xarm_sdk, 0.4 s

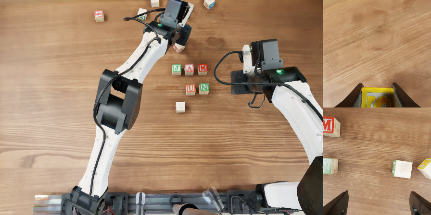R 355 -210 122, 39 3 -92, 8 -100 0, 61. L 582 -26 68, 58 -29 -76, -46 -89 -1, 29. Camera 21 46 902, 31 0 -95, -2 -100 0
right.set_servo_cartesian([354.7, -209.7, 121.8, -179.9, -23.3, 4.5])
right.set_gripper_position(552)
left.set_servo_cartesian([582.1, -26.0, 67.5, -179.5, -40.4, -27.4])
left.set_gripper_position(263)

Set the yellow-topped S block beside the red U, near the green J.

right.set_servo_cartesian([354.7, -209.7, 121.7, -179.9, -23.3, 4.6])
right.set_gripper_position(557)
left.set_servo_cartesian([525.9, -28.6, 104.1, -179.7, -43.3, -43.5])
left.set_gripper_position(173)
